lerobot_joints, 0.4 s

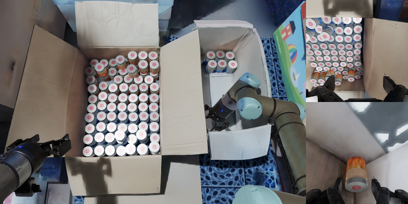R joints 78 -67 99 -87 -72 -156, 466 -187 90, -47 41 -78, -66 -75 0, 56. L joints 73 -127 111 -102 -83 -15, 372 367 441, 48 -1 -88, -1 100 -1, 88. Camera 309 57 1073, 27 1 -96, 2 -100 -1
{"right_j1.pos": 77.8, "right_j2.pos": -67.1, "right_j3.pos": 99.4, "right_j4.pos": -87.5, "right_j5.pos": -72.2, "right_j6.pos": -156.2, "right_grip.pos": 64, "left_j1.pos": 72.8, "left_j2.pos": -126.5, "left_j3.pos": 110.5, "left_j4.pos": -102.4, "left_j5.pos": -82.5, "left_j6.pos": -15.1, "left_grip.pos": 100}

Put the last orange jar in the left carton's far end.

{"right_j1.pos": 78.0, "right_j2.pos": -67.0, "right_j3.pos": 100.8, "right_j4.pos": -88.9, "right_j5.pos": -72.0, "right_j6.pos": -155.9, "right_grip.pos": 64, "left_j1.pos": 72.8, "left_j2.pos": -126.5, "left_j3.pos": 110.5, "left_j4.pos": -102.4, "left_j5.pos": -82.5, "left_j6.pos": -15.1, "left_grip.pos": 100}
